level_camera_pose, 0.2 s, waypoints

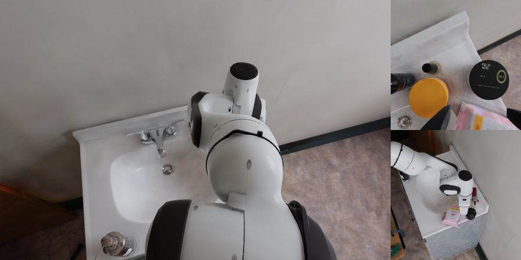R 112 810 424, 0 100 2, 98 0 -21, 85. Camera 894, -1 89 46, 100 2 0
R528703356500600502598500479085

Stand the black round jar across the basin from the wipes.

R536706365500600499596500473085
